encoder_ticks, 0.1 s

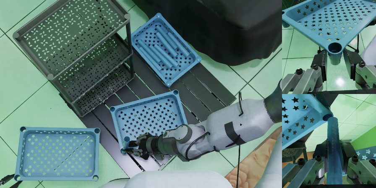R joints 13 60 -107 117 -98 -1 -16, 197 103 124, -1 74 -68, -91 27 31, 18. L joints 142 -51 -77 -91 -36 -28 66, 94 458 191, 53 -55 -64, -71 -70 1, 24. Camera 103 47 1340, 24 0 -97, -1 -100 0
2201,2735,832,3376,930,2037,1866,18,3662,1463,1174,1008,1637,1731,2797,24

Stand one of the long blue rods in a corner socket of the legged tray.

2195,2737,833,3367,928,2036,1870,0,3662,1463,1174,1008,1637,1731,2797,0
